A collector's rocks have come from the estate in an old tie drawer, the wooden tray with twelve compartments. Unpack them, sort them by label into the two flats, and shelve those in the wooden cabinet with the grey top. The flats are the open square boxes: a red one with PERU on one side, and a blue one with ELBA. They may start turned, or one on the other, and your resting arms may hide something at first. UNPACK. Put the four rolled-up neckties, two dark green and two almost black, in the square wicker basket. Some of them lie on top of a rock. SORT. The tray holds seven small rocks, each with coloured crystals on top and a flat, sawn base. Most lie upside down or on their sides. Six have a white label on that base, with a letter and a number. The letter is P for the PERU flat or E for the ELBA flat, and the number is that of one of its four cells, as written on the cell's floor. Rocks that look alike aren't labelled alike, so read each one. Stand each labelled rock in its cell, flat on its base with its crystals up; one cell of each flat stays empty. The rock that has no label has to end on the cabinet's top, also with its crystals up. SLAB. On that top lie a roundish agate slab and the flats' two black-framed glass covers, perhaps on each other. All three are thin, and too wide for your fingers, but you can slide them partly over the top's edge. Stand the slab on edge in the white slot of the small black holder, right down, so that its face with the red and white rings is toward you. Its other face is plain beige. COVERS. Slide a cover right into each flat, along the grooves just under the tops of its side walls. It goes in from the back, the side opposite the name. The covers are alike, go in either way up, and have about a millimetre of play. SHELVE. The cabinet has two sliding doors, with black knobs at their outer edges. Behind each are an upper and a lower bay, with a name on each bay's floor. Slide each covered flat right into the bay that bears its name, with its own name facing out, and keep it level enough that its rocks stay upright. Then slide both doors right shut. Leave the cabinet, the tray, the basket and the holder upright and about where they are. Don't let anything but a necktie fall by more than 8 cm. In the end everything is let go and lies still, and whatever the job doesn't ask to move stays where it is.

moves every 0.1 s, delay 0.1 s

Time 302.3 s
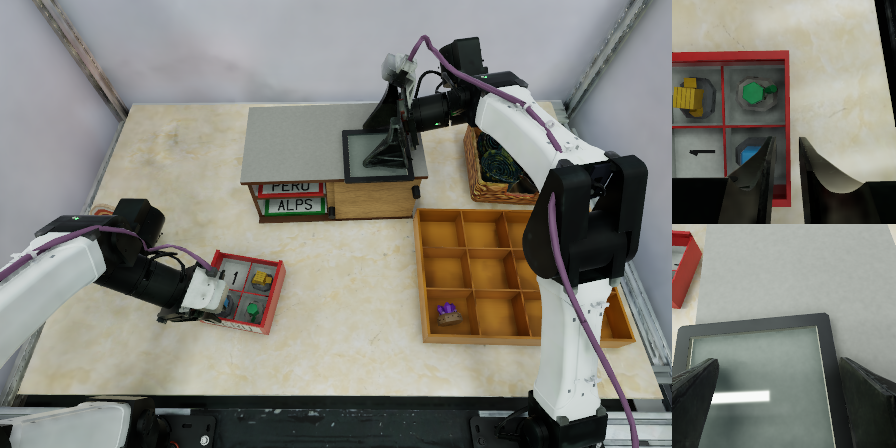C559 R513633374404527502503505600087 L450658303571569486479502402017

R505505479486501498500 L511526497
R505504478485501498500 L509527496
R505504480484501498500 L505526498
R505504480484501499500 L504526497498498500500
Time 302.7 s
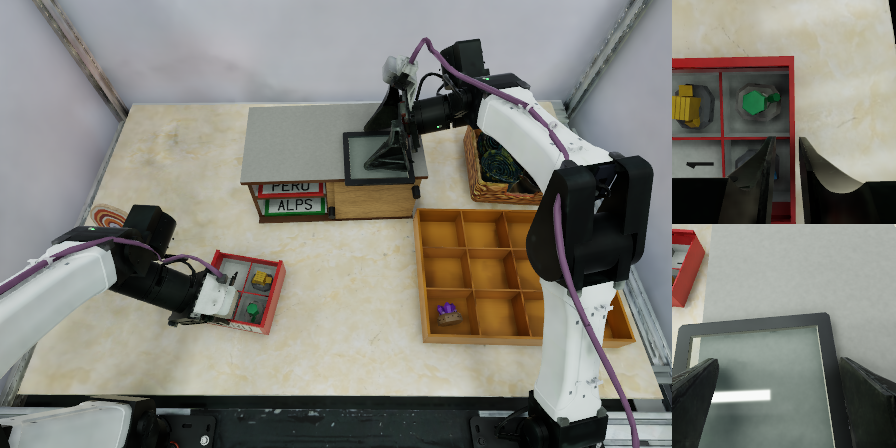C559 R513633373404527502503505600087 L452664302571569486479502402017

R505503480484501499500 L503522496
R504504480484501499500 L503518495
R503503482484501498500 L503513495
R503503483485501498500 L503510494
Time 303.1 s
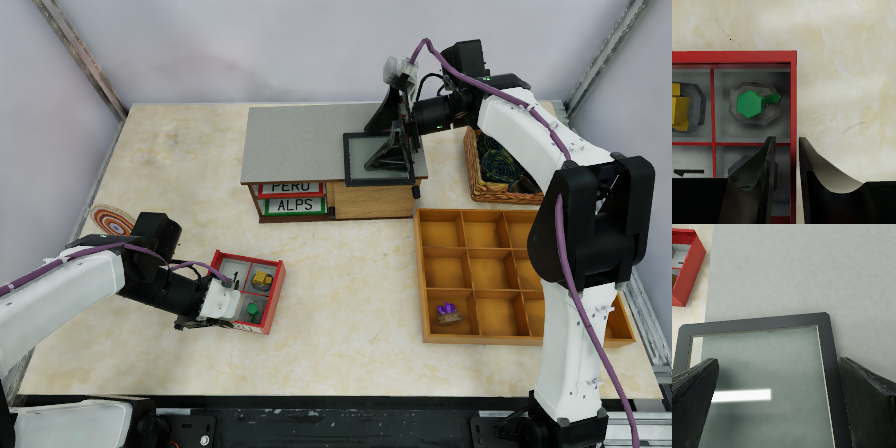C559 R513633373404528502503505600087 L452669302571569487480502402017

R504500487486501498500 L503508494
R504498490487500499500 L503507493
R503493492488500499500 L503507493497500500500
R502490496491500499500 L503507493497500500500
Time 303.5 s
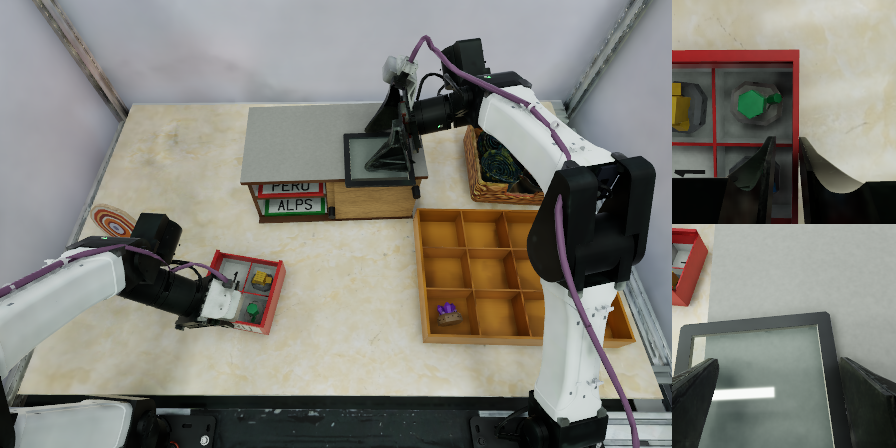C559 R514633372404529501504509600087 L453669302572569487481502402017

R501484498493502499500 L502506494497500500482
R501479499496503499500 L501505495498500501482
R500471500498505499493 L499503497498500501490
R499463500499507499493 L498502498
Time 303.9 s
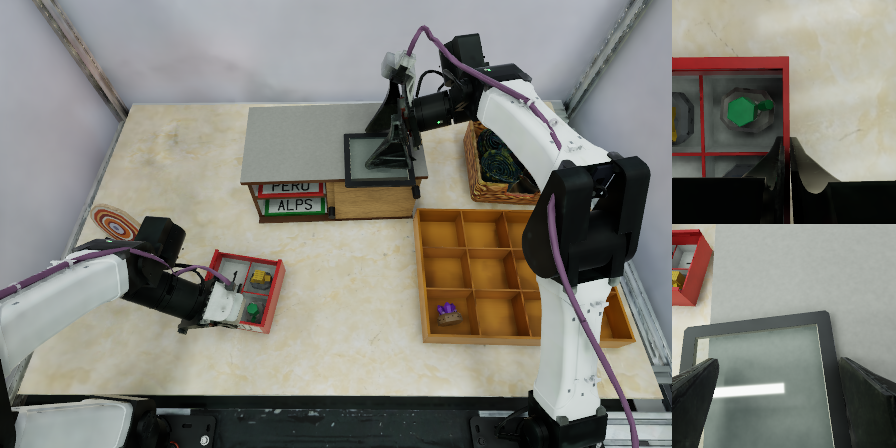C559 R514632373405531502506514599083 L453670301572568486481500402004

R499460501499512498494 L498498497
R500458502499515497500 L498494495498500501500
R500460504501519497500 L499484496
R500461509502520498500 L501474497499500501497
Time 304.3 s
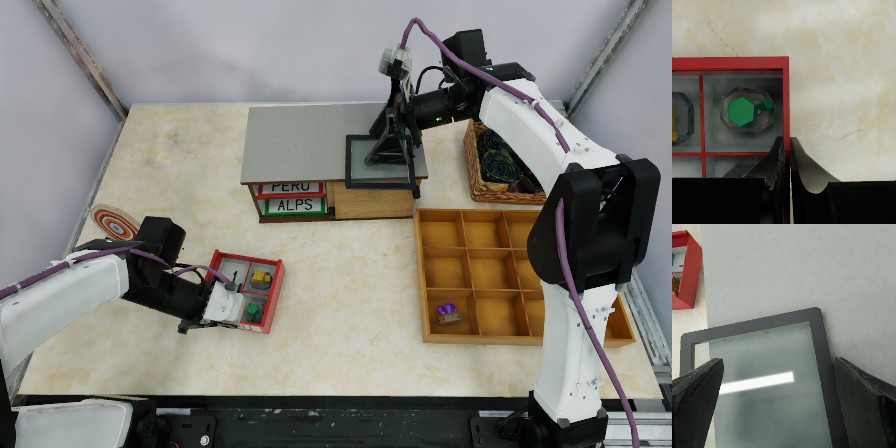C559 R515631372409539510519520596080 L453670300572568485481499402004

R499462512504522498500 L511464503501499501497
R500462514504523498500 L521456511504499501497
R501463515505522499500 L532456519507497500497
R502463516506522499500 L538458522507495499497
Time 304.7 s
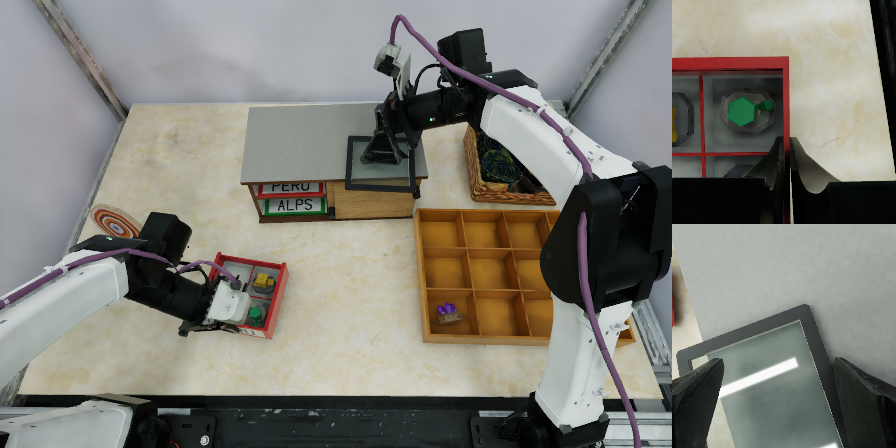C559 R515631373416547526539522589080 L458663298571569482480496402004

R502463515507518500500 L532466520506494499497
R502463516507518500500 L535467524507492499497
R503463516507518500500 L538465528509491498497
R503463515508516501500 L535465529510492497497
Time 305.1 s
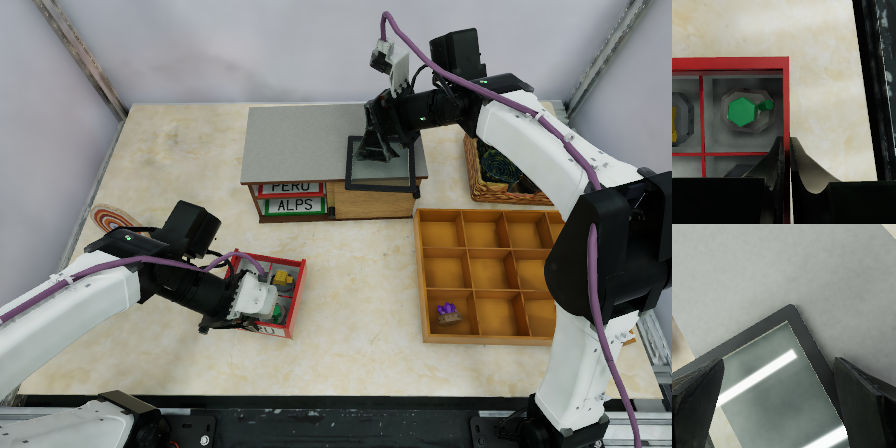C559 R514631374424553537554522581079 L468659297569570481483491402004

R503463514508517500500 L540462530511493496497
R504463515508518500500 L542461532511492496497
R503462514508516500500 L539464531511492496497
R504463514508517500500 L544464530511493495497
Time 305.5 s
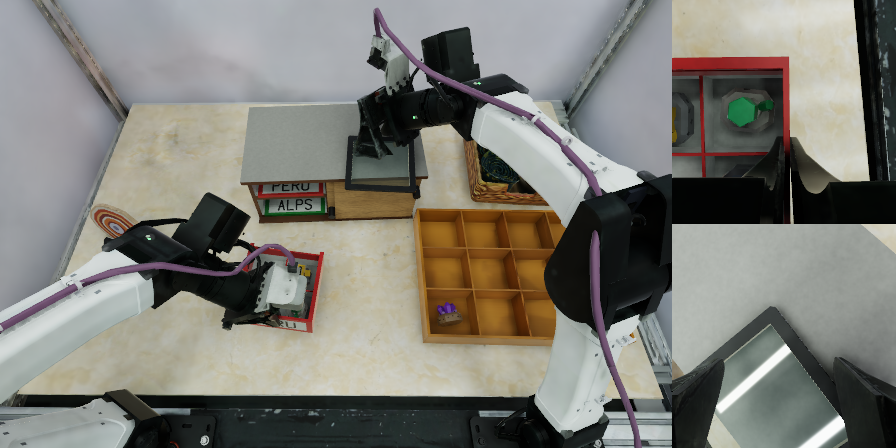C559 R515631376433558547567519572079 L478654298569571483486491401004

R504462514507518500500 L545465531511491495497
R504462513507516501500 L542466531511492495497
R505462514507517501500 L547463532512492494497
R506462514506518500500 L549461533512492493497
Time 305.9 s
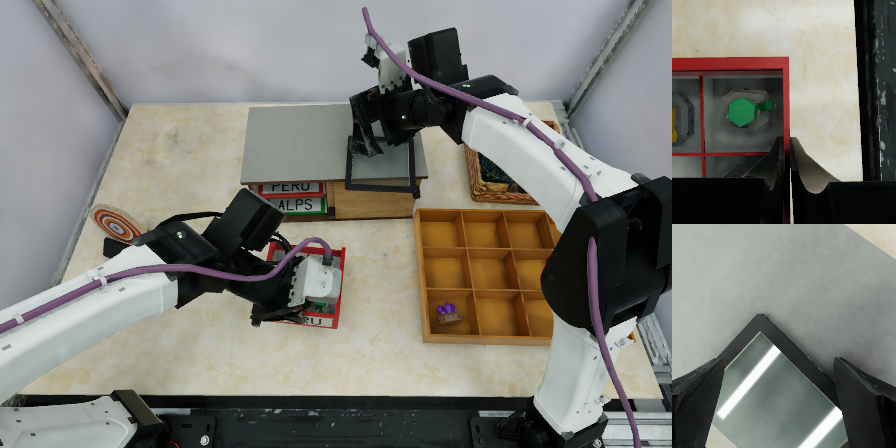C559 R515632377443562555577516562079 L487652298568572485490489401004

R505461513506517501500 L545462532513492493497
R504461514506517500500 L550461531513493492497
R499461515507517501500 L551461532512492492497
R495460516508514502500 L547462532512493492497
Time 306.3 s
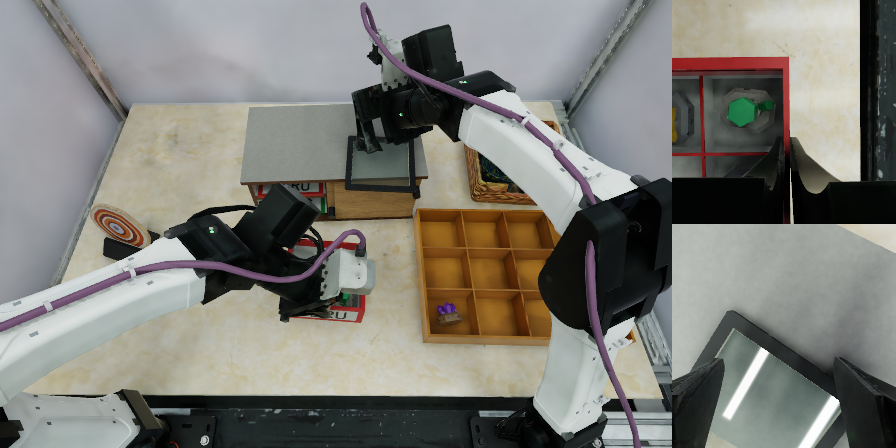C559 R519632378460568561588511546079 L498649300567574488494489401004

R493460516509514503500 L550462532513493491497
R494459517509514504500 L547462530513492491497
R495458517510514504500 L548462529513493491497
R493458516510510505500 L539463528513494490497
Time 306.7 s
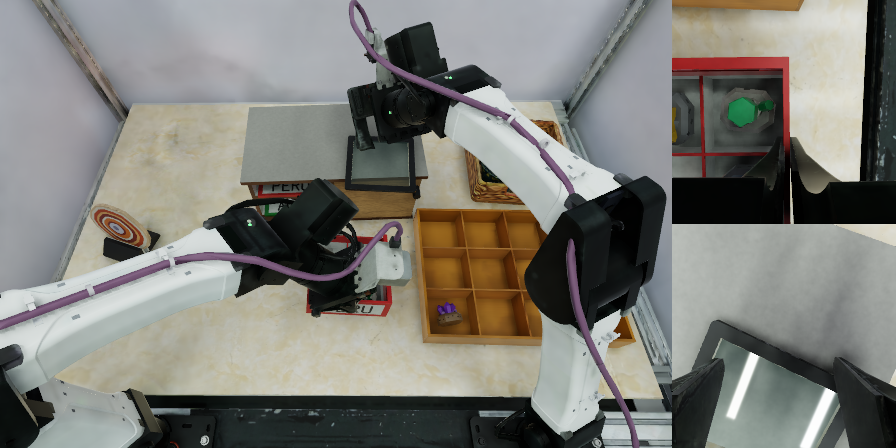C559 R519633379473572564594506534079 L508648301566575490498489401004

R493458516510512505500 L535462528512494490497
R493459517510513504500 L531462527512495490497
R493459517510513504500 L531462526512496490497
R493460517509515504500 L526464523512497490497
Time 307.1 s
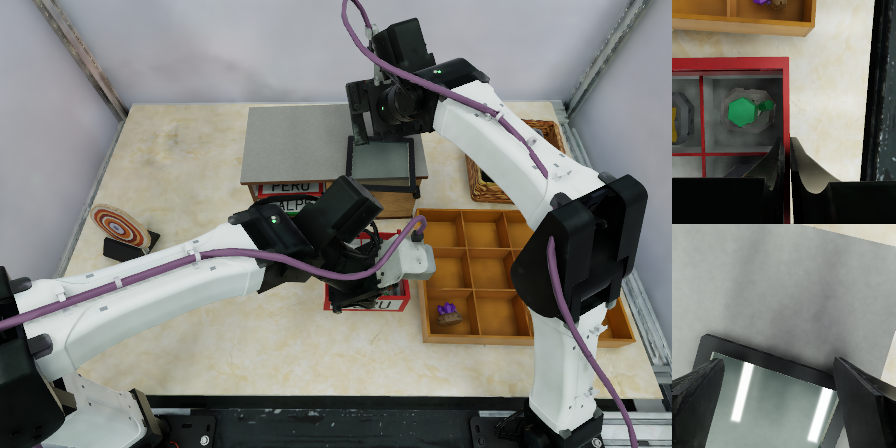C559 R519632380484573566597501522079 L514646303566574492500489401004

R495461516509517503500 L519467521511497490497
R495462516509516503500 L516467522512497491497
R496464512508514503500 L516467522512497490497
R496465509508510505500 L516467522512498490497
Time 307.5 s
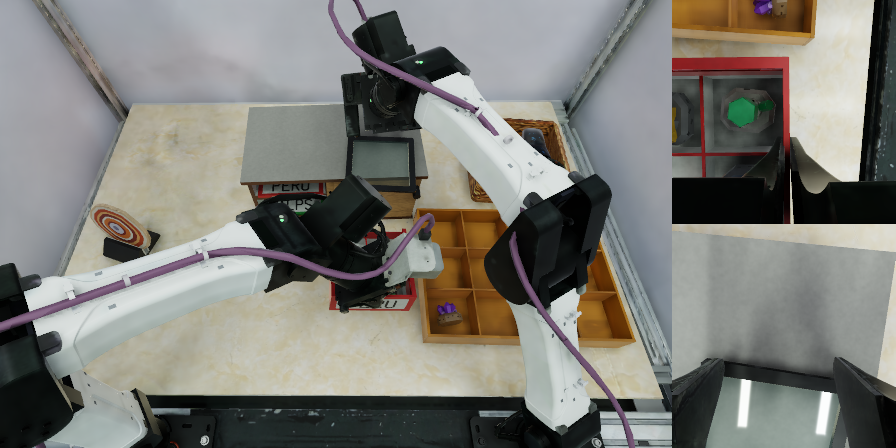C559 R519632382497574567600496508079 L515646303566575493501489401004

R496464508509506506500 L516467522512498490497
R495465508509503507500 L516467521511499490497
R493465509510501508500 L514472517510499491497
R491468511510500508500 L508481511507500494497
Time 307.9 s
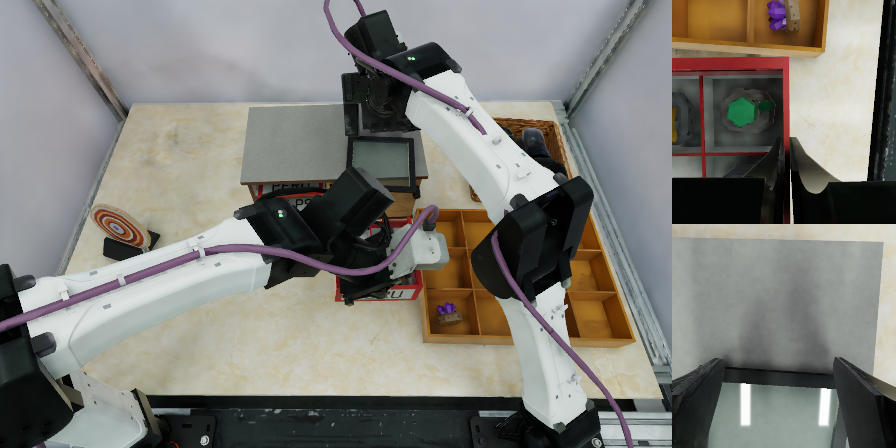C559 R520632382503575566600494503079 L519641307571571498502496400004

R490472512510500509500 L502491505504500497497
R490473513510500509500 L498495501
R491474513509500508500 L498496499
R491475513509499508500 L499497499
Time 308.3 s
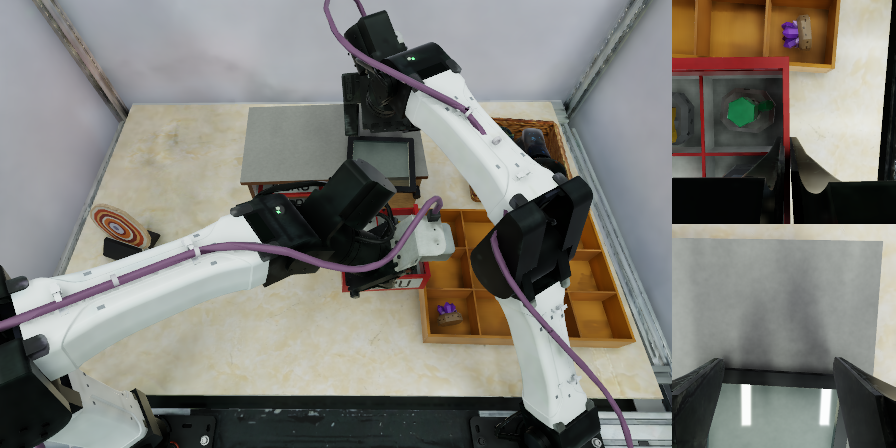C559 R520632382503575566600494503079 L520638308573569501503499400004

R491474512509499508500
R490474512509499508500 L499503499
R490474512509499508500 L499503499
R490474512509499508500 L499504498
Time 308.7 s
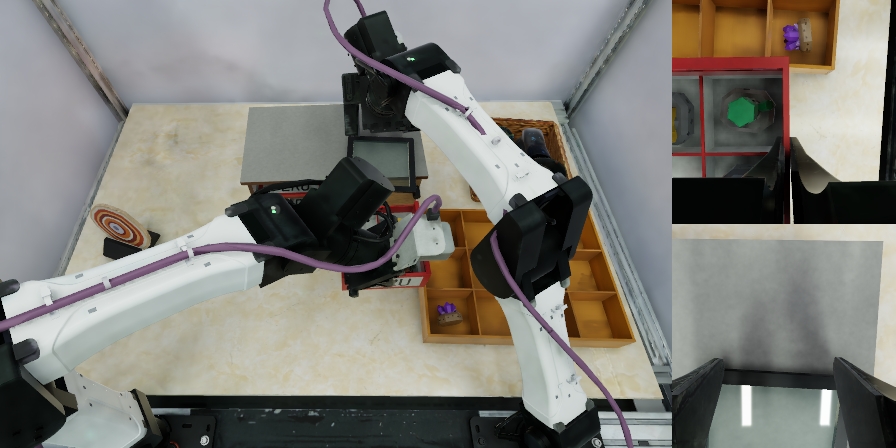C559 R520632383503575566600494503079 L520637308573568501502500400004

R490474512509499508500 L499503499
R490474512509499508500 L499503498
R490474512509499508500 L499503499
R490475511508499508500 L499503499
R492477509507499507500 L499503499
R494481506506499505500 L499503498
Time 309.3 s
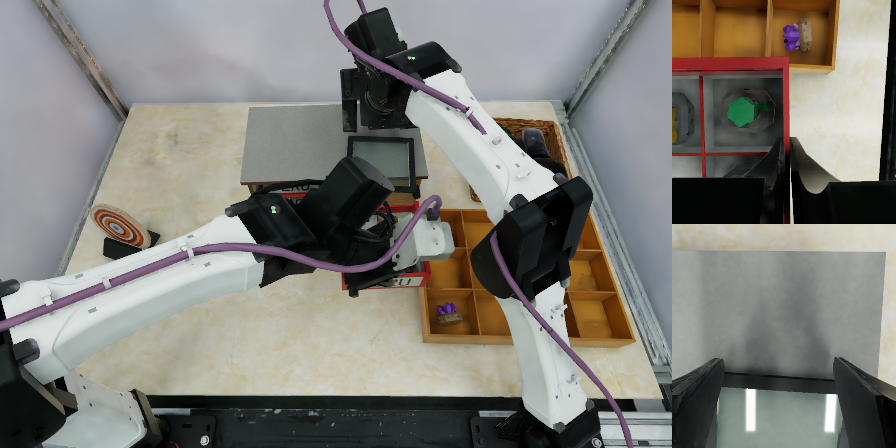C559 R518629385499572570600498503079 L520637308573568501502500400004

R497490502503500503500 L500503498
R500495499 L499503499
R502496497 L499503499
R502497497 L499503499
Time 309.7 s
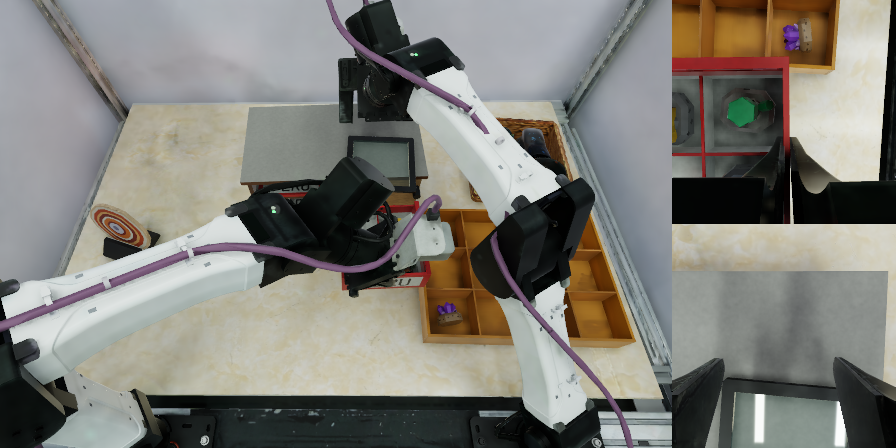C559 R517627386497570572600501503079 L520637308573568501502500400004

R502497497 L499503499
R502497497 L499503499
R502497497 L499503499
R502497497 L500503498
R502498497 L499503499
R502500498 L499503499
R502503498 L499503499
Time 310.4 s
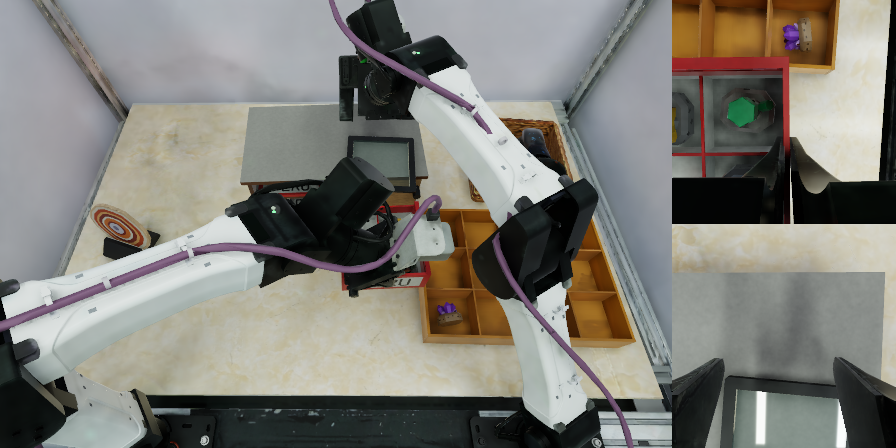C559 R517625386496569572600502503079 L520638308573568501502500400004

R502505498
R501505498
R501504499
hold
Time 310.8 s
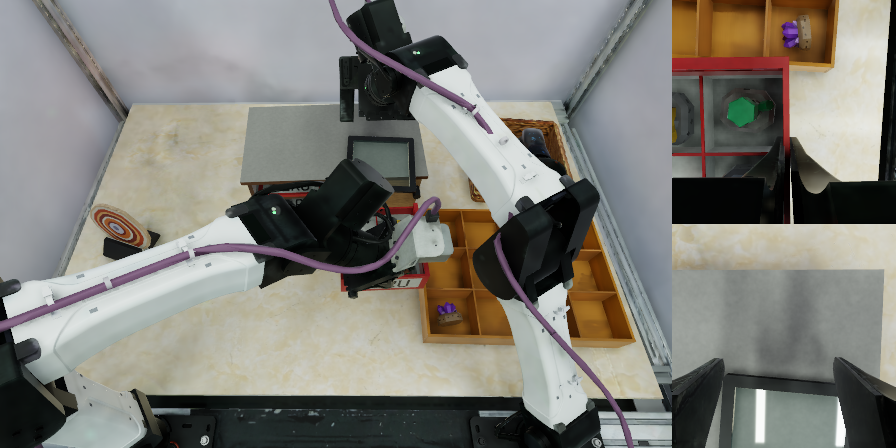C559 R517626385497570572600501503079 L519638308573569501502499400004

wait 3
R502501500500501499500 L501500502
R505501500500503499500 L501501503500502500497
R509501499499506499500 L501502507500503500497
R512500499499508499500 L502503511500505500497
R512499499500509499500 L502503516500506500497
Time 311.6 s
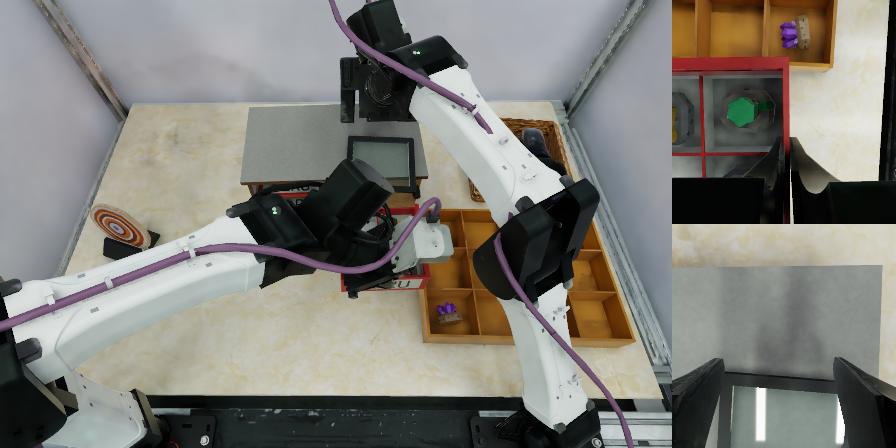C559 R518627384499571571600501501079 L520639308573569499500499400004

R511497501501508500500 L502501519501505499497
R509496503502506500500 L503494516502505498497
R507496503501504500500 L504490513503505497497
R506496502501503500500 L505489512502505497497
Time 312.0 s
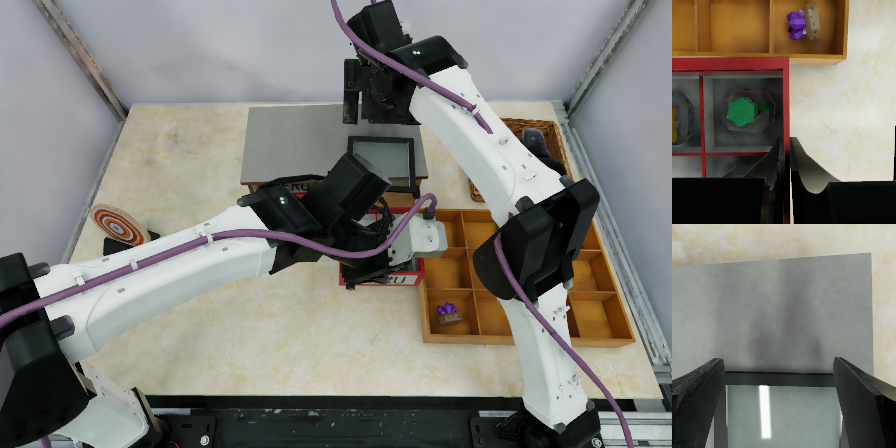C559 R519627384502571570600501496079 L519642312571570497497498400004

R506496503501503500500 L505491513502505498497
R505496504502503500500 L503493512501504498497
R505495504502502500500 L502494511501503499497
R505495504 L502493510501503499497
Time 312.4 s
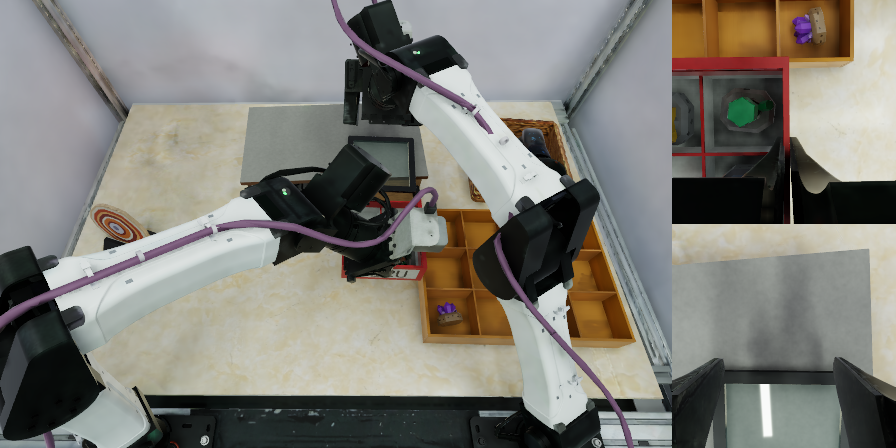C559 R520627384503572570600501495079 L520642314572569495494499400004

R504496504 L503492509501502498497
R502496503 L504491508501502498497
R501497502 L503491506
R499498501 L503491506
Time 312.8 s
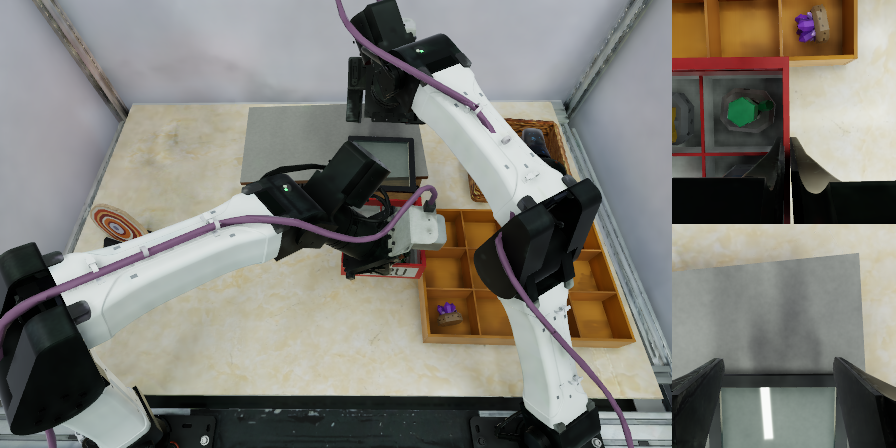C559 R521627384504571570600500494079 L520643315572569495493500400004

R498499501 L503491506
R498498501 L503491506
R498499501 L502492505
R499499501 L501495502
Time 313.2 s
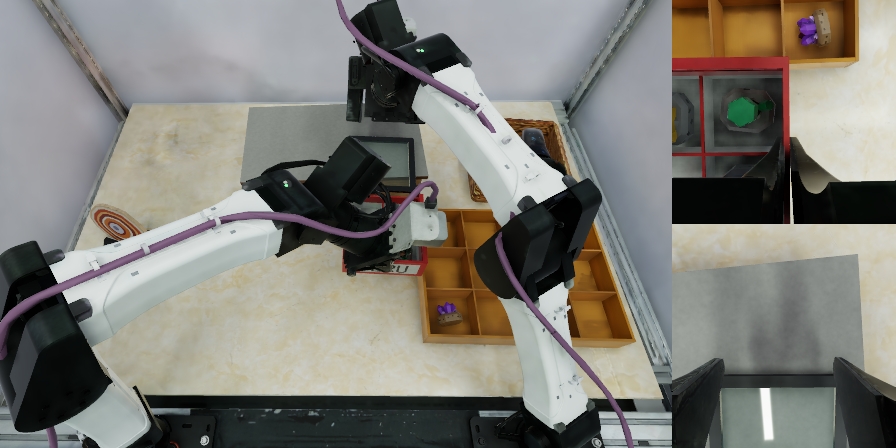C559 R521626384504571571600501494079 L521641316573568495492501400004

hold
hold
hold
hold
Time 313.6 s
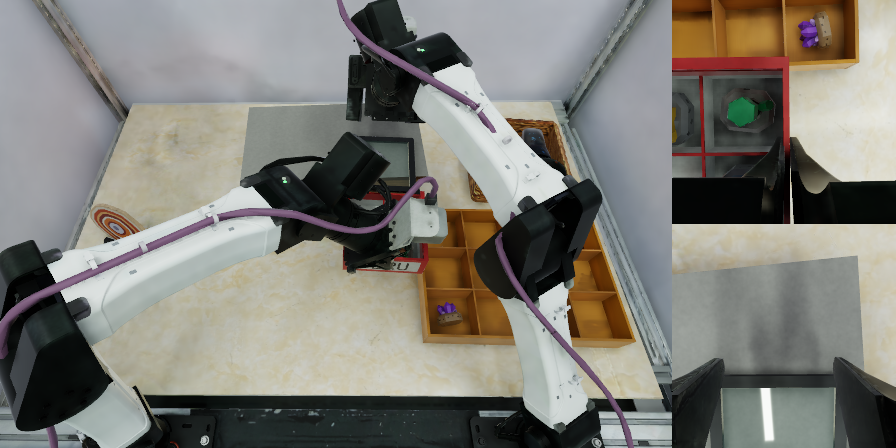C559 R521626384504571571600501494079 L520640316573568494492500400004

hold
hold
hold
hold
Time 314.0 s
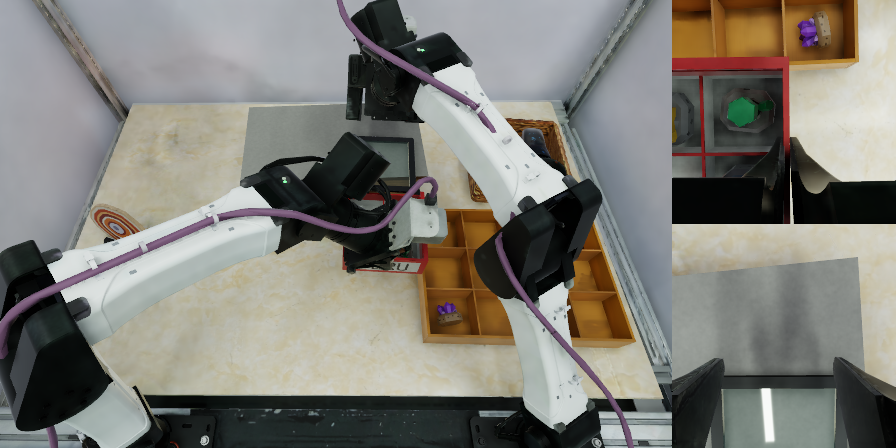C559 R521626385504570571600501494079 L520640316573568494492500400004

R499505498498500500500 L500500501
R499508497 L499501500
R499514496496500500500 L497502500
R498521496494500500500 L495503500499500499497
R498522495494500500500 L494503500
R498524496493500501500 L493504500
R498525495493500500500 L494504499
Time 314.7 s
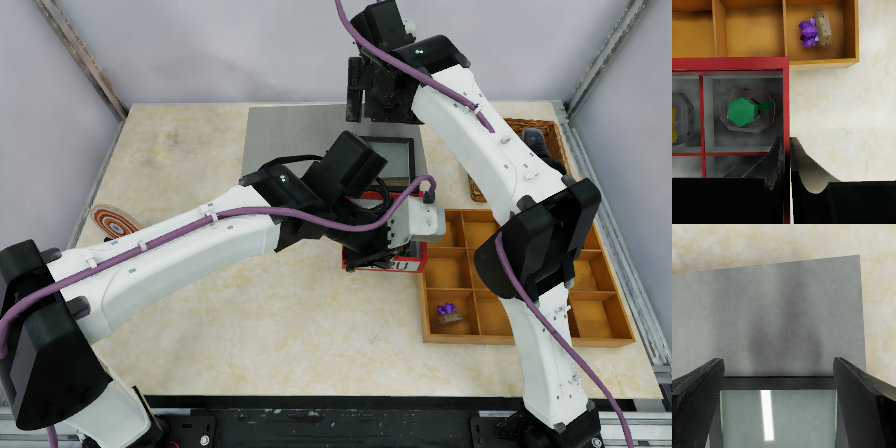C559 R521628384504571570600500493079 L520640317573568494492500400004

R498524496494500501500 L495505497
R499523496494500500500 L495505497
R499522497494500500500 L495505497
R498514497496500501500 L495505497
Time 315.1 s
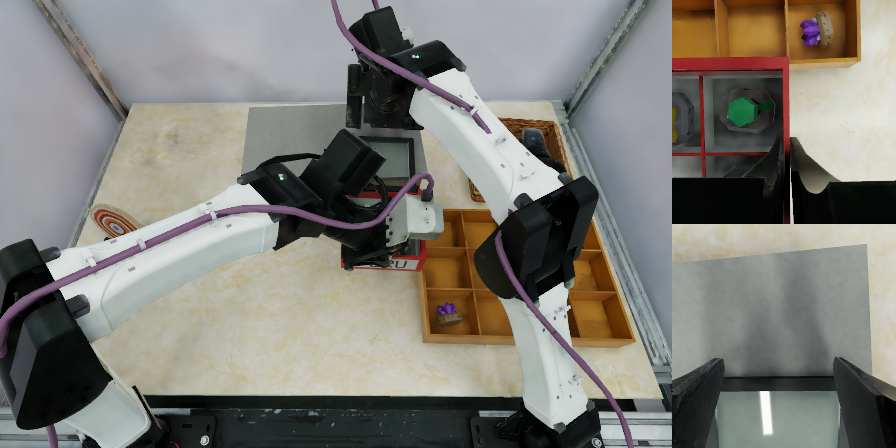C559 R521630384504573568600500494079 L520640317573568494492500400004

R498513497497500501500 L495505497
R498513495497500501500 L496504497
R498513492497500500500 L497500498
R498507490 L500495499
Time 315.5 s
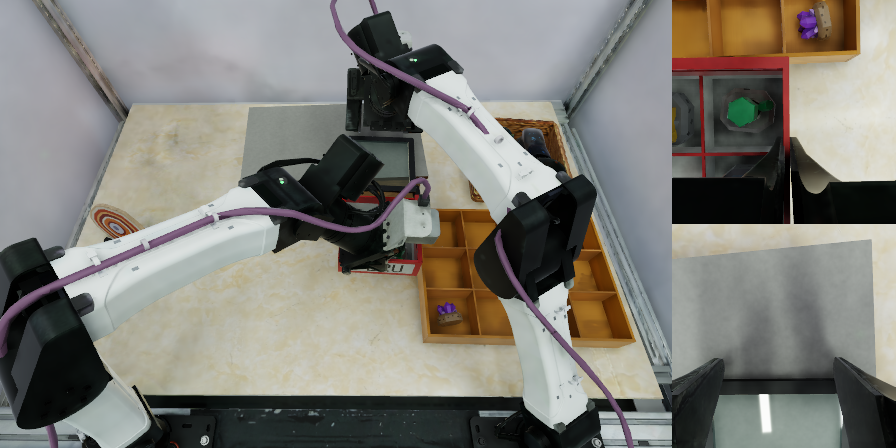C559 R521633383505574567600499494079 L518643316572569492492498400004

R497503489 L501493500
R497504488498499500500 L501493500
R497504487 L501496500
R497504487
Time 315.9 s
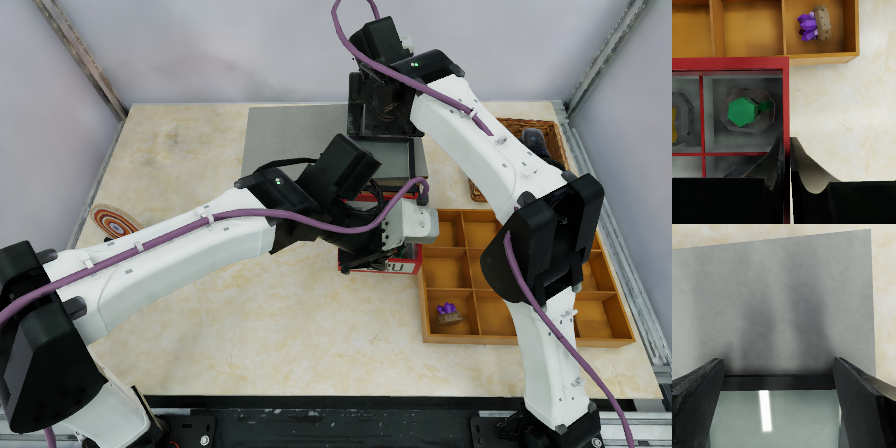C559 R521633382505574568600500493079 L518641316574567494492500400004

R497504486
R496504487497499499500
R495505487497498499500
R495506488497498499500
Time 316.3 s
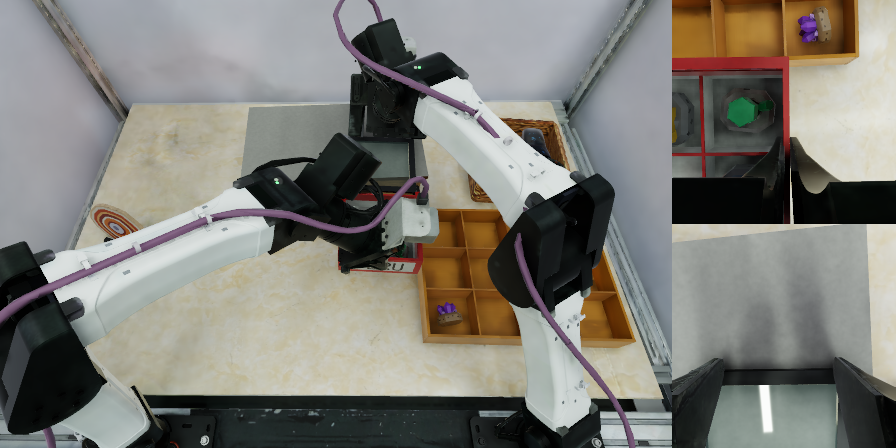C559 R522633381505573568600500493079 L518641316574567494492500400004

R496506488497499499500
R496506488496499498500
R496506489496499498500
R496506489496499498500
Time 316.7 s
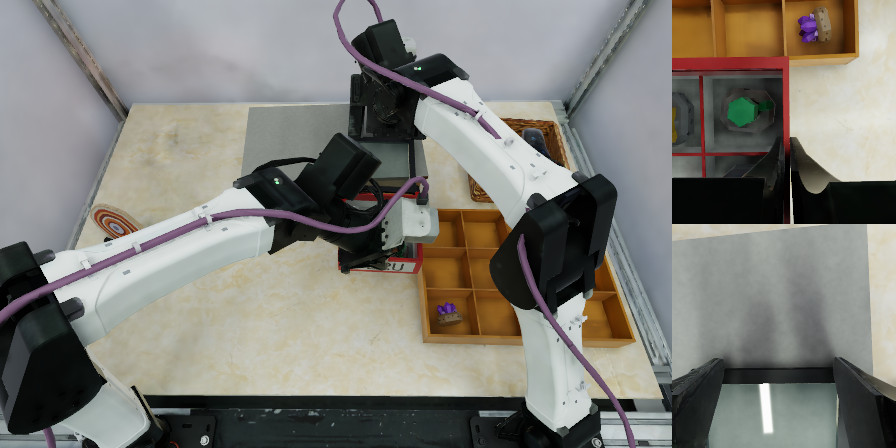C559 R522633381504573568600500493079 L518641316574567494492500400004

R496506489496499498500
R496506489496499499500
R497507490496499499500
R499506492496499499500
